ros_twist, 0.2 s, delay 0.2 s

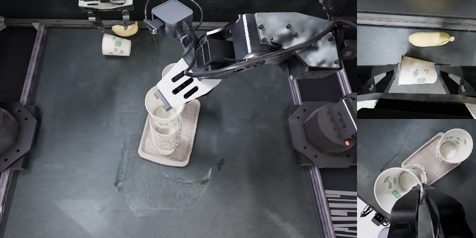R -6 -21 290, 22 36 -91, 67 -73 -13, 2. L 346 166 84, 9 0 -100, 5 -100 1, 62. Camera -244 0 711, 40 -5 -92, -2 -100 5

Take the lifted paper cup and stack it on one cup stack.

right_twist: {linear: {x: 0.002, y: -0.005, z: -0.088}, angular: {x: -0.02, y: 0.02, z: 0.01}}
right_gripper: {position: 0.000}
left_twist: {linear: {x: -0.022, y: -0.019, z: 0.039}, angular: {x: -0.03, y: -0.07, z: 0.63}}
left_gripper: {position: 0.063}
